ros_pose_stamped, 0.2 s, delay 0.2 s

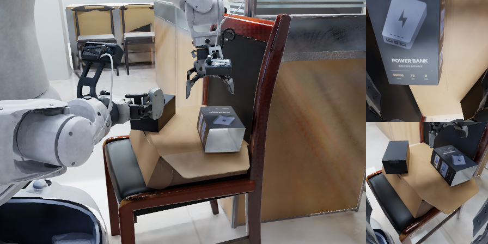R 314 -46 315, 43 90 -3, 90 -43 0, 126. L 505 197 225, 6 -22 -97, -100 -1 -6, 124. Camera 369 -723 532, 6 92 -38, 100 -7 -1
right_pose: {position: {x: 0.3140, y: -0.0457, z: 0.3152}, orientation: {x: -0.608, y: -0.384, z: -0.586, w: 0.373}}
right_gripper: {position: 0.1255}
left_pose: {position: {x: 0.5055, y: 0.1969, z: 0.2247}, orientation: {x: 0.705, y: -0.700, z: 0.098, w: 0.057}}
left_gripper: {position: 0.1237}

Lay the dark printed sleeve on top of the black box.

right_pose: {position: {x: 0.3138, y: -0.0456, z: 0.3150}, orientation: {x: -0.608, y: -0.384, z: -0.586, w: 0.373}}
right_gripper: {position: 0.1260}
left_pose: {position: {x: 0.5254, y: 0.1854, z: 0.2257}, orientation: {x: 0.708, y: -0.695, z: 0.109, w: 0.056}}
left_gripper: {position: 0.1259}
